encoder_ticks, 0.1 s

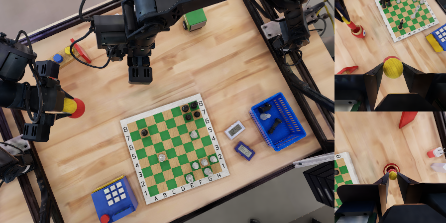R joints -14 125 109 -60 1 7, 127 3 104, 10 24 -96, 93 -37 0, 17. L joints 30 72 56 -61 21 57, 68 222 146, -21 -36 -91, -87 50 0, 40. Camera -115 16 704, 10 -5 -99, -42 -91 0
1884,3473,3290,1369,2065,2125,17,2389,2870,2686,1353,2284,2697,40

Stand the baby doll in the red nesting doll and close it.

1885,3475,3273,1387,2070,2129,3,2389,2870,2686,1353,2284,2697,26
